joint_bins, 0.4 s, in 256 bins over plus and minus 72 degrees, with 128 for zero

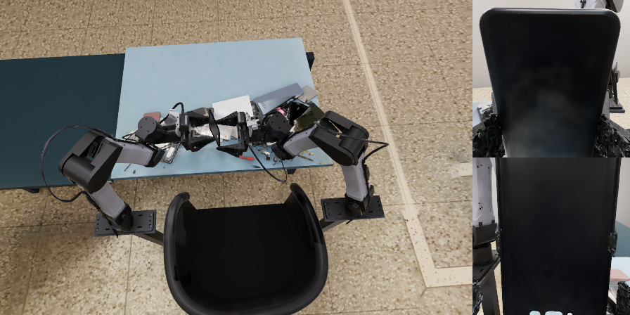R joints 50 119 51 78 -41 8, 232 49 175, -3 99 12, 100 3 -2, 94. L joints -34 100 33 79 56 -9, 237 73 208, -1 -99 12, -100 1 1, 68. Camera -195 14 1026, 38 -1 -93, -6 -100 -1

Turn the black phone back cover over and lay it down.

128 128 128 129 128 128 172 128 128 128 128 128 128 172
